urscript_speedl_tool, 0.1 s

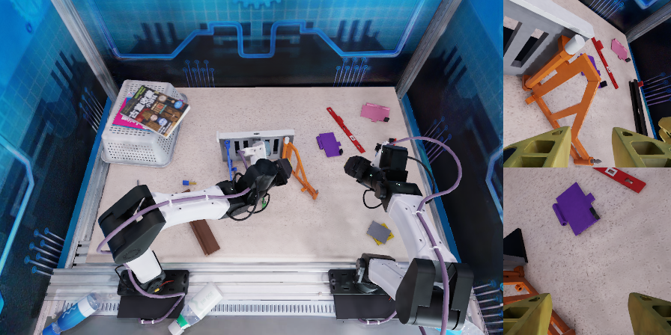R 316 829 460, -12 72 68, 86 42 -29, 51. L 80 793 456, 53 43 74, 72 -68 -13, 27. Camera 970, -1 87 49, 100 1 0

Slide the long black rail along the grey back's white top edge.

speedl(in_tool([0.101, 0.122, -0.027, -0.56, -0.25, 1.21]), a=5) # right
rq_move(114) # right
speedl(in_tool([-0.007, -0.011, 0.005, 0.03, -0.02, 0.03]), a=5) # left
rq_move(181) # left
